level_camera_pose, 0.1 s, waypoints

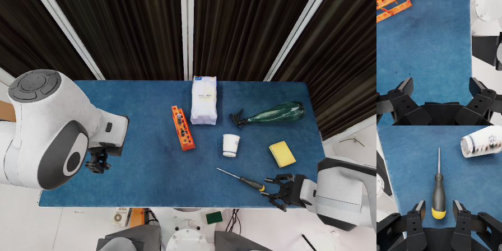R 310 819 82, -60 75 28, 42 -1 91, 43. L -222 575 161, -1 100 -2, -11 -2 -99, 85. Camera 879, 0 92 39, 100 0 0
R578705271440575528542499591043 L445644290499600498489498401085

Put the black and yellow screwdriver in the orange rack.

R574710272440575529542499591043 L445644290499600497489497401085
